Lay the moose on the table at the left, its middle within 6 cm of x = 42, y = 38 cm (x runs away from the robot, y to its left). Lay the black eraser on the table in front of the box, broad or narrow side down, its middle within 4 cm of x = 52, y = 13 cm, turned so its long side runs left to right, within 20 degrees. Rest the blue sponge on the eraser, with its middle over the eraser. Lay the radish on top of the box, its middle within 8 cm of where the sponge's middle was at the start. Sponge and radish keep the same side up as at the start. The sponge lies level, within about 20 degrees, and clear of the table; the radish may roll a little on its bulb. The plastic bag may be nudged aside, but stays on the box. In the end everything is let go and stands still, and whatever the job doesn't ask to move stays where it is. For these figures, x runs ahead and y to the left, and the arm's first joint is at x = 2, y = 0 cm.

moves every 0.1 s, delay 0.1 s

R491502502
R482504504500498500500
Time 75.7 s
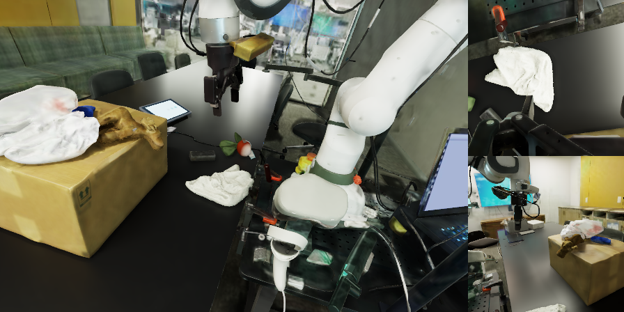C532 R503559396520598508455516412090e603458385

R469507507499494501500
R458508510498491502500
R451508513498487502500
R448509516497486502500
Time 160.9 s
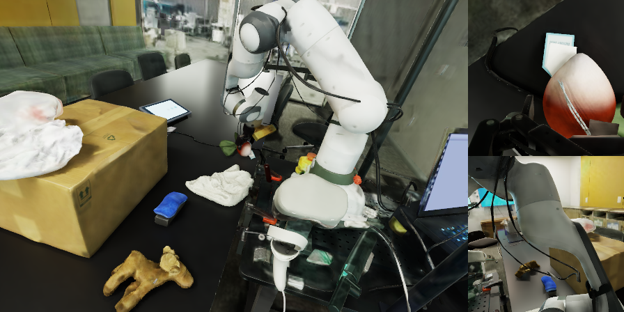C532 R537652518497596526427516433090e528504436

R495508503499498502500
R495508503499498502500
R495508503
R495508503
R496507504
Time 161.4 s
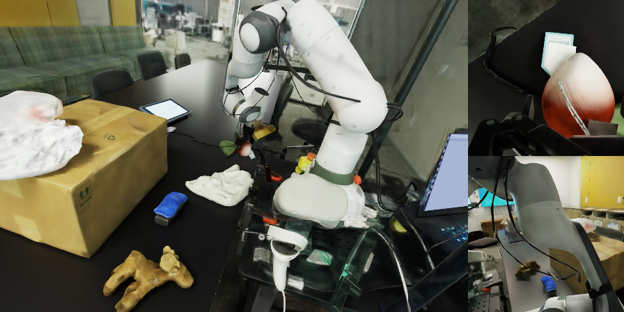C532 R537653518497596526428516432090e528505437

R497506503
R498503502
R498502501
R498501500
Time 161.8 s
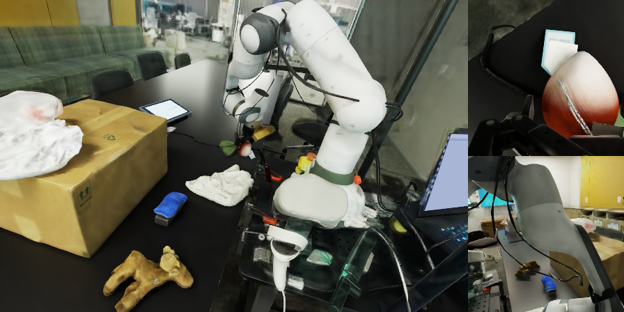C532 R537654519496597526428515432090e529505438

R498501499
R498501499
R498501499
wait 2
R499501499499500501460
R499500499499500501460
R500500500499500501460
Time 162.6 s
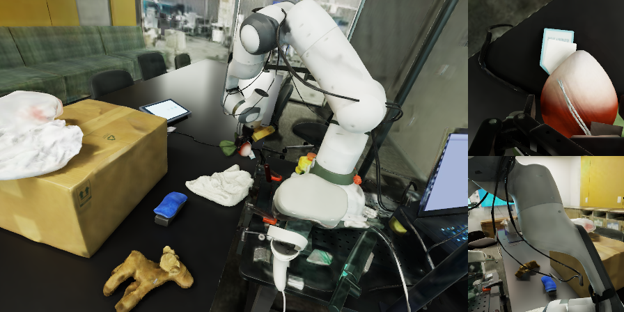C532 R536655518495597525428514432077e529506438

R500500500500500500460
R500500500500500500460
R500500499500500500460
R500500499500500500460
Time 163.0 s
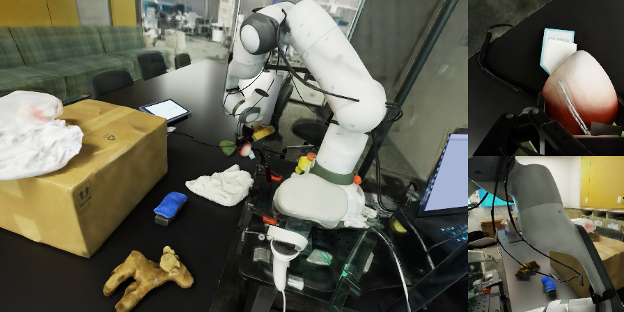C532 R536655519495597526428514432067e529505438

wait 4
R497490497
R495480494
R487469488
R480459480
R473457471
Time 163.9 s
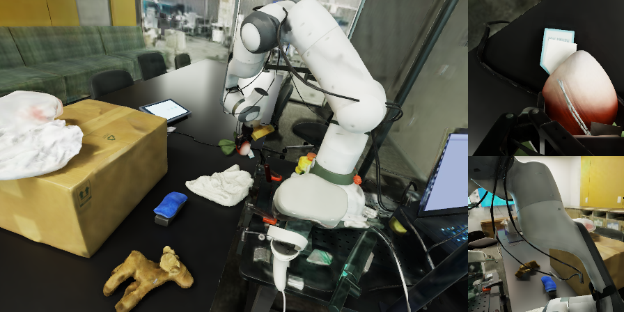C532 R533651518494597526429514431067e529503436

R470458465
R470462462
R472464462
R474464465
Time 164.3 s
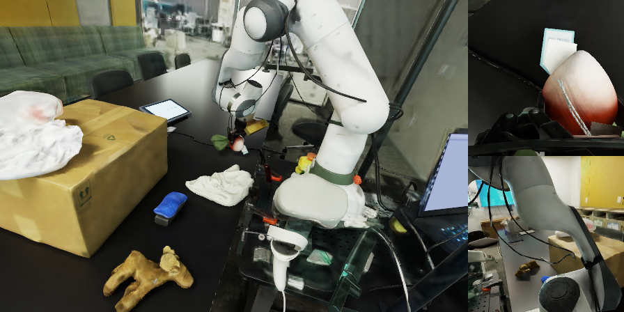C532 R521643510493597525429513431067e529495428

R476462468
R477458471
R478456473
R477453473
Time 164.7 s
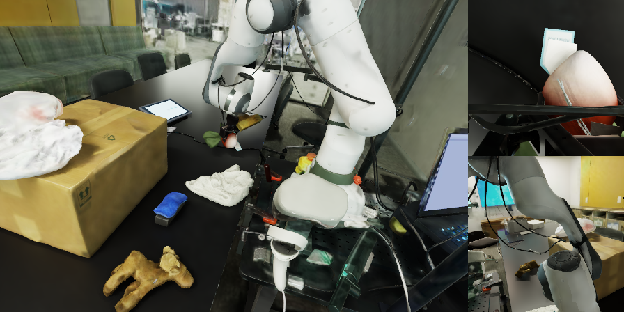C532 R511634504495596527429515431067e528490417

R476452472498503500490
R472444470497503500490
R469438468497503500490
R466432467497503501490
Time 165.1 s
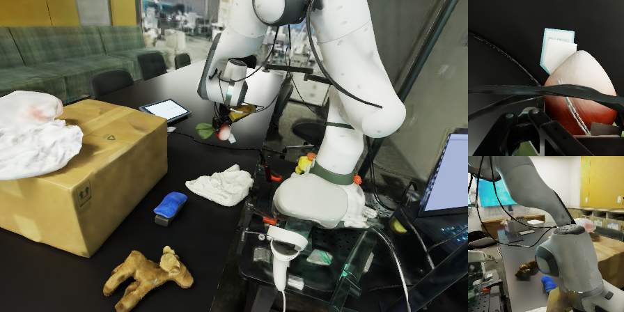C532 R501620500495596527430516431067e530483404

R464431464497503501490
R466434465497503501490
R469438466497503500490
R473447470497503500490
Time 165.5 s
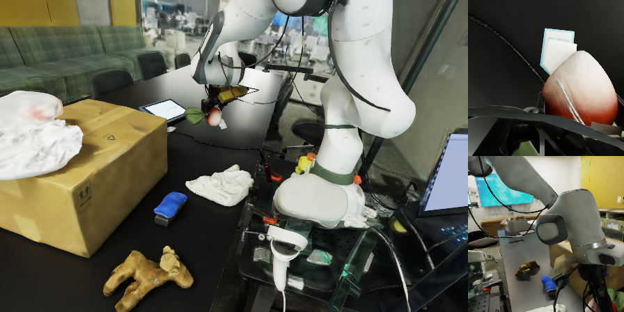C532 R488600492494596527430516431067e536477391

R474454474497503500490
R474460477498503500490
R473463479498503499490
R470466478498503499490
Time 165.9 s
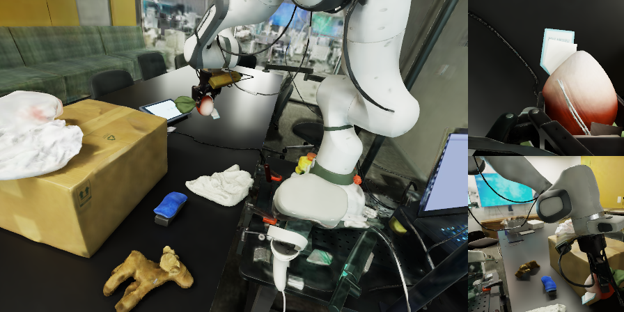C532 R478588486493596526429514431067e541474383

R468468478499503499490
R466472478500503498490
R465475479500503497490
R464480479501503497490
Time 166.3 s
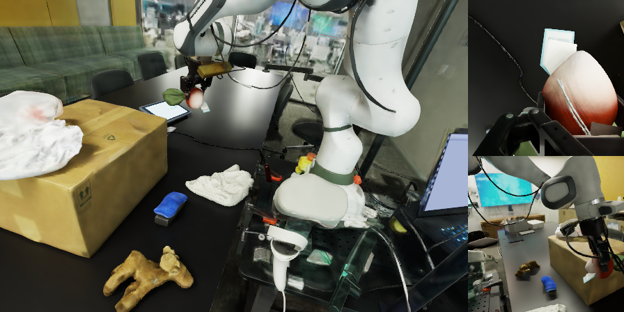C532 R467581479492597524430511430067e541474380

R463483479502503497490
R462489478502504497490
R461493477502504496490
R460497477502504496490
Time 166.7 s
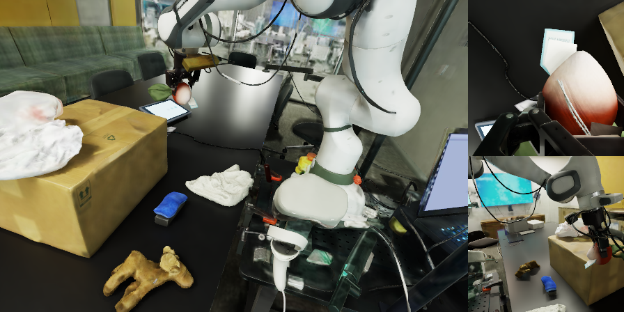C532 R455577471491597524430511430067e539477377

R459499479502504497490
R459500481502504497490
R458500482501504497490
R457500482501504498490
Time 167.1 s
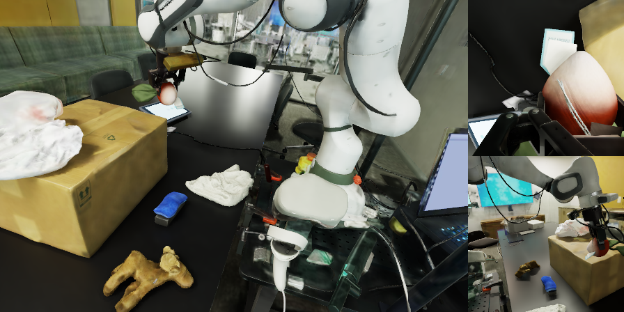C532 R443578464493597525430513430067e534482374

R456500481501504498490
R455500480501504499490
R455500479501504499490
R454500479501504499490
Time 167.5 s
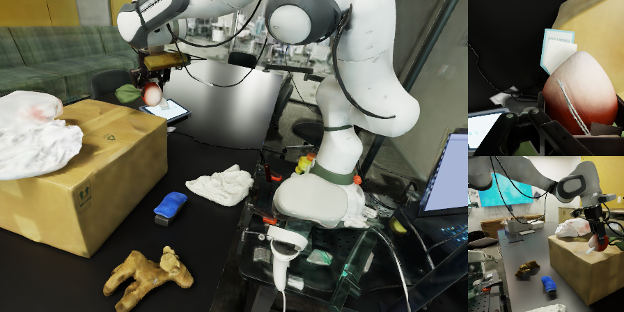C532 R430578457493597525430513429067e529488374

R454500479501504498490
R454500479501504498490
R453501479501504499490
R453501479501505499490
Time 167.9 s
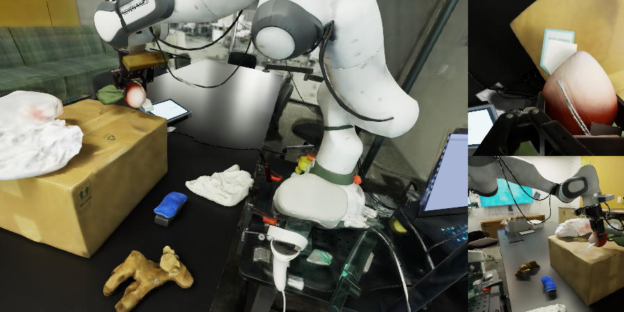C532 R417579450493597524431513429067e523495376

R453501479501505499490
R454503478501504499490
R458505480501504499490
R466506484502504499490
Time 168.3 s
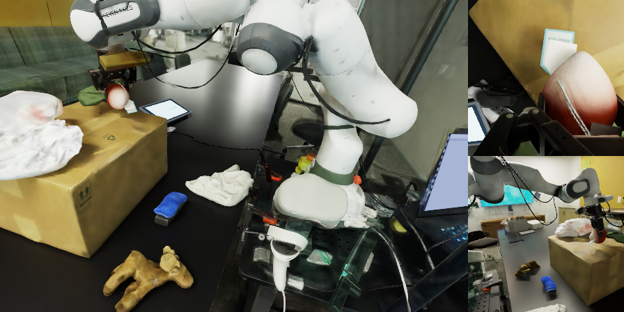C532 R405580443493597523430512429067e518503379

R474509487502504499490
R480510488502504499490
R484510489502504499490
R487508489501504499490
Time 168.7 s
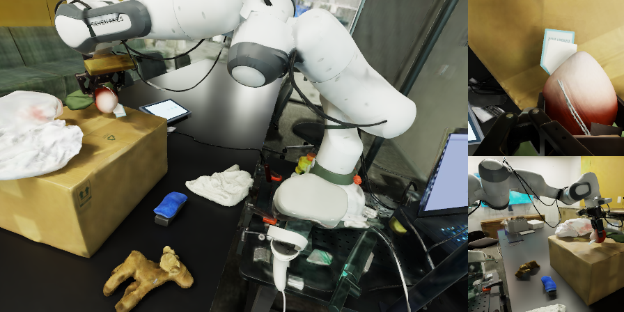C532 R399584440494597524430513430067e515509382

R489506491501504499490
R492503493501504499490
R494502494501504500490
R495502494501504500490
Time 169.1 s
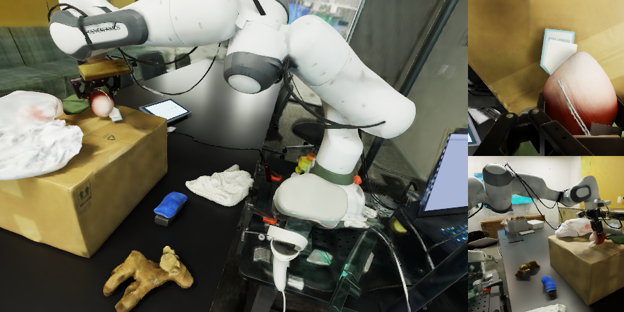C532 R397587439494597524430513430067e513513383

R495504493501504500490
R495505492501504500490
R495503493501504500490
R496501495501504500490
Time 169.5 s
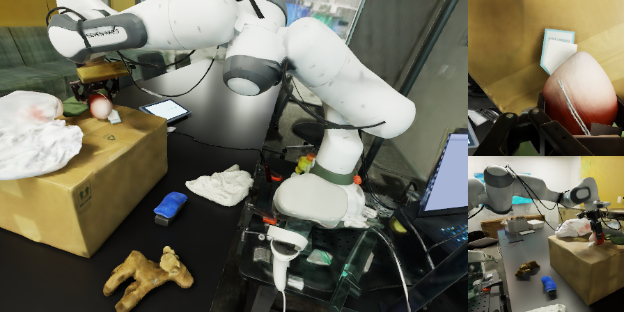C532 R396589437494597524430514430067e513514383

R497499496501504500490
R498498496501504500490
R498498496501504500490
R498498496501504500490
R498498496501504500490
R498498496501504500490
R498498496501504500490
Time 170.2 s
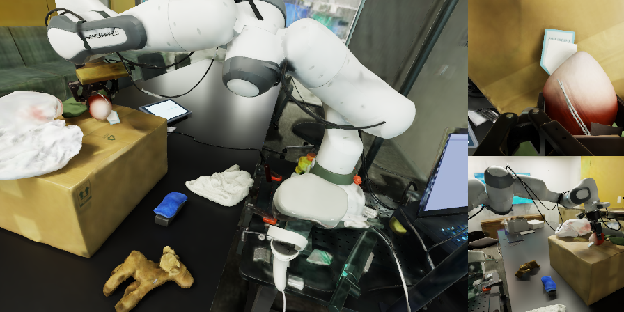C532 R396589437494597524430513430067e513515383

R499499497501503499490
hold
hold
R501499503
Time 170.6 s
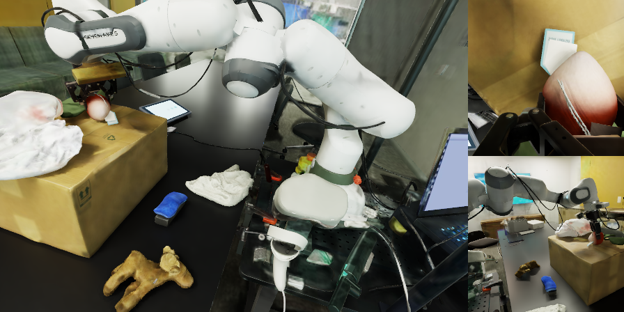C532 R395589436495597524428513432067e512515384

R501499503
R501498502
R501498502
R502499502
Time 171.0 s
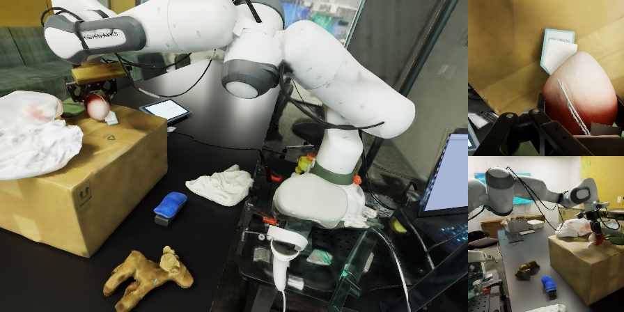C532 R395589436495597524428513432067e512516384

R502499502
R502499502
R502498502
R502498502
R502498502
R502498502
R502498502
R502498502
R502499501
hold
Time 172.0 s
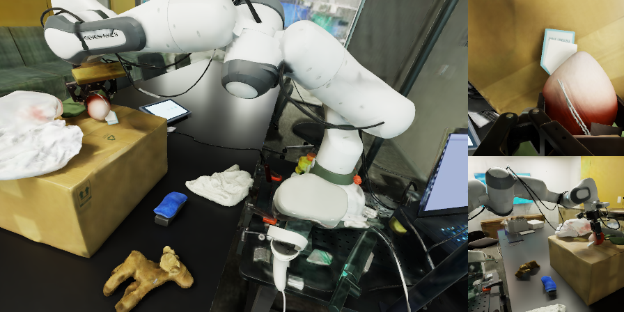C532 R395588436495597525428514432067e512516384

hold
hold
hold
R501499499500500500523
R501499499500500500523
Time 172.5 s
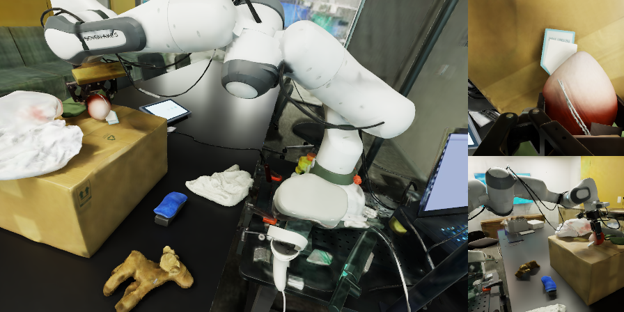C532 R395588437496597526428515432067e512516384

R500499499500500500523
R500498498500500500516
R501490496500500500507
R501482494
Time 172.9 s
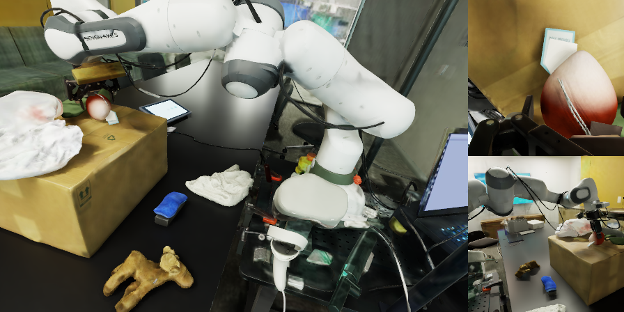C532 R395588437496596526428515432090e512515384

R503466490
R504451487
R510440484
R515434481
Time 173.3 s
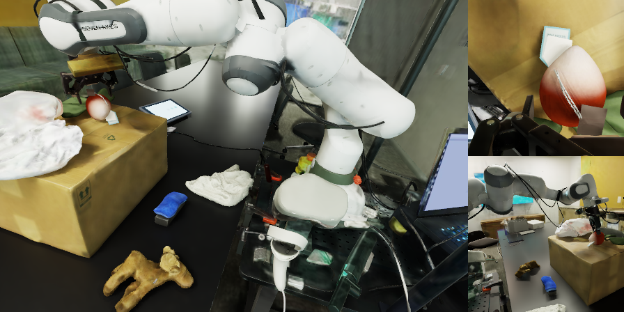C532 R395578434496596526428515432090e514512384

R522441481
R528450481
R534463484
R539472485
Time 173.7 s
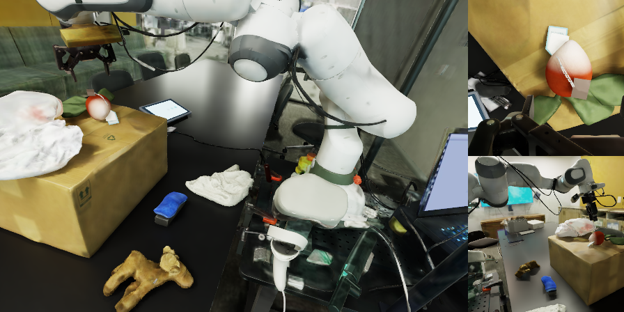C532 R399561429495596528428515432090e518503380

R541479487
R540483488497500500500
R531491492497499500500
R521497495497498501500
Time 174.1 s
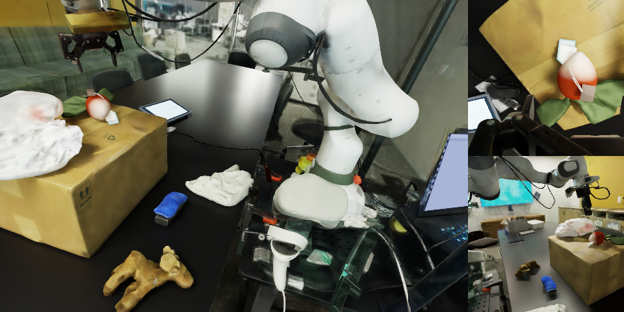C532 R407554426497596528427517434090e523496374

R513501499497498501500
R508503502498497501500
R505502502499497502500
R504501501499497502500
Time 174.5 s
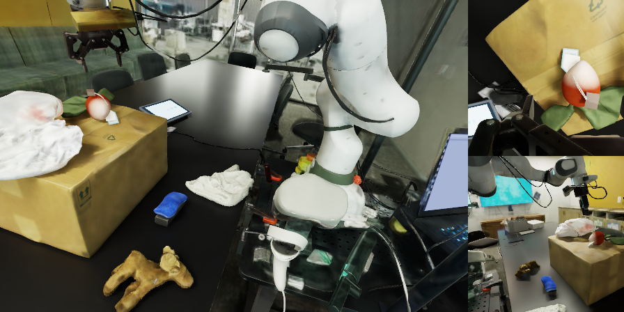C532 R410554426498596526426516434090e526493372

R503500500499497502500
R504499500499497502500
R503499500499497502500
R503499500499497502500
R503499500499497502500
R503499500499497502500
R503499500499497502500
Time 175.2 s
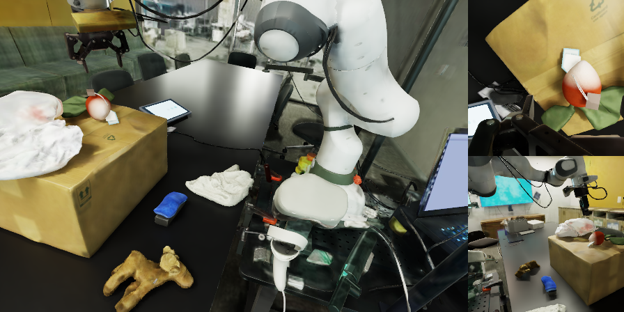C532 R410554426497596527426516434090e526493372

R504499499499497501500
R505500499
R503500500
R502500501
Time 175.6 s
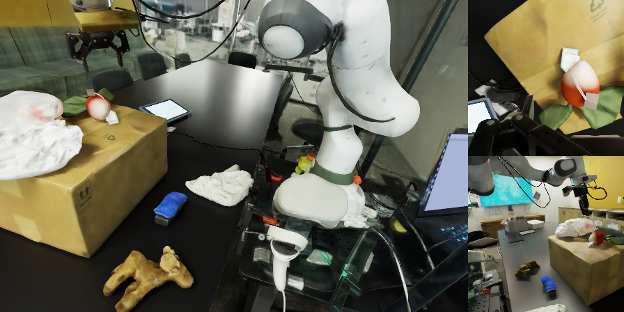C532 R410554425496596526428515432090e527492371

hold
hold
hold
hold
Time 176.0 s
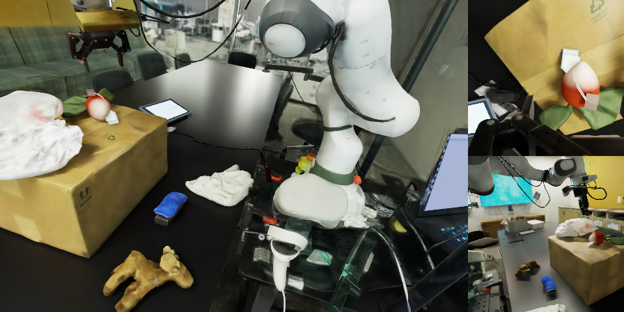C532 R411554425496597526428515432090e528491371

hold
hold
hold
hold
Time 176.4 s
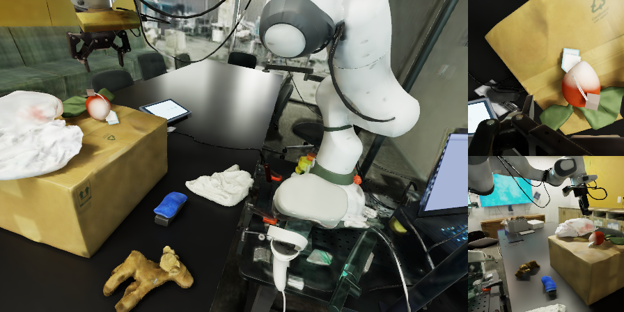C532 R411554426495597526428515432090e528491371

hold
hold
hold
hold
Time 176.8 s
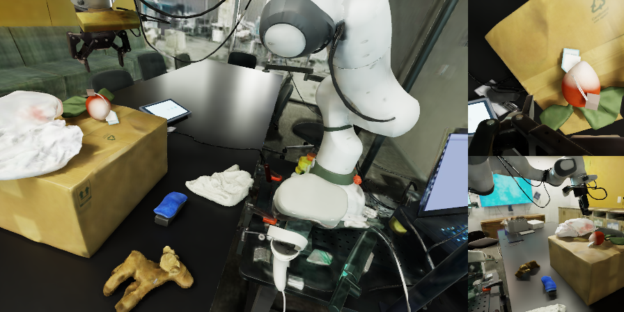C532 R411554426495597526428515432090e528491371

hold
hold
hold
hold
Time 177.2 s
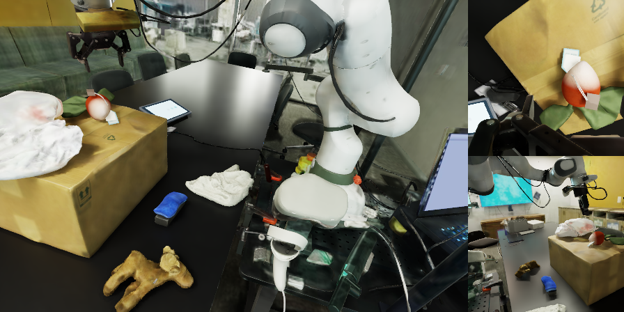C532 R411554426495597526428515432090e528491371

done
